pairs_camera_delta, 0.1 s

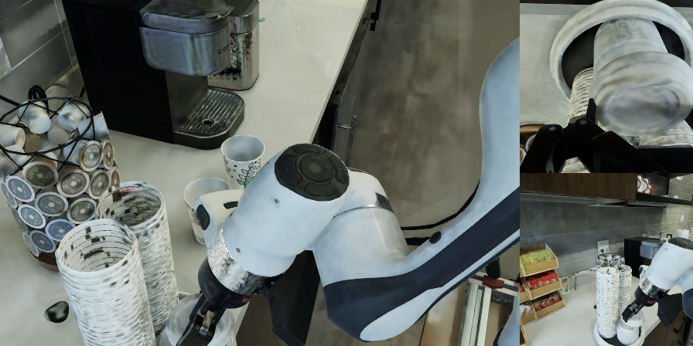R -89 203 710, -41 61 68, -28 63 -72, 81. Camera 763, 0 -75 -66

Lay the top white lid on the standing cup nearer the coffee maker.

position x=+44 y=-35 z=-2 rotation rx=+0.1 ry=+3.1 rz=+2.3 grip=-10
